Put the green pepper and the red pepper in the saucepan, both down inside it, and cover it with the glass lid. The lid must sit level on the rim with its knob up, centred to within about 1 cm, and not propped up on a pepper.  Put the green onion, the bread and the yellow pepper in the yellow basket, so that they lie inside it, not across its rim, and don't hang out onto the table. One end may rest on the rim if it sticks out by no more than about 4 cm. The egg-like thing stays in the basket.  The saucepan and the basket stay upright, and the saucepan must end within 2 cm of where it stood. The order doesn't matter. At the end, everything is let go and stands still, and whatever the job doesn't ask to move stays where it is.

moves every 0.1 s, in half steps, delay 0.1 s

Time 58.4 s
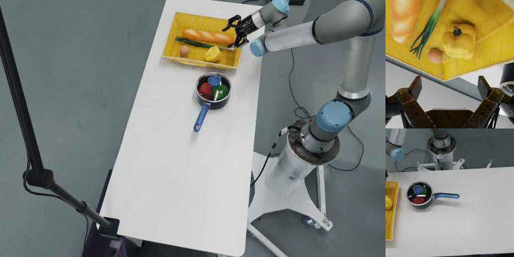C562 R537780521426567501474469591085

hold
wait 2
R500504500
R500504500
hold
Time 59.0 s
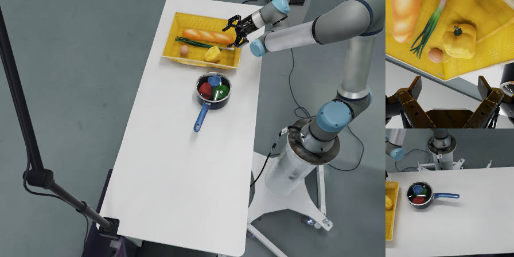C562 R537780521426567501474469591085

hold
hold
hold
hold
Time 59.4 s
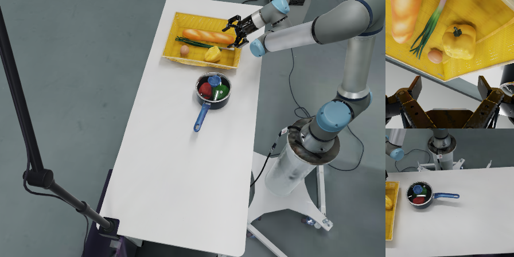C562 R537780521426567501474469591085

hold
hold
hold
hold
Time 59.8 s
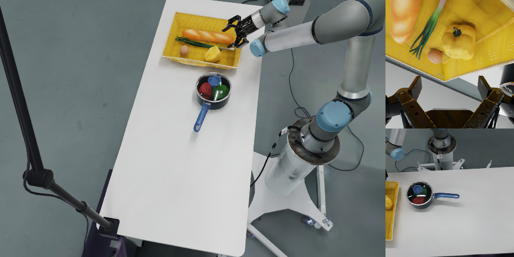C562 R537780521426567501473470591085

hold
hold
hold
hold
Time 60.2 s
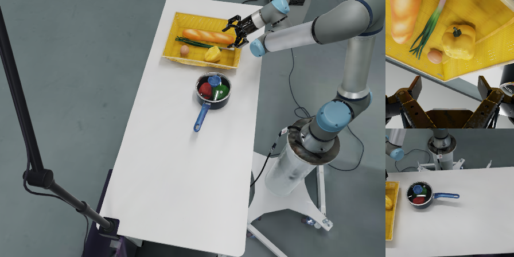C562 R537780521426567501474470591085

done
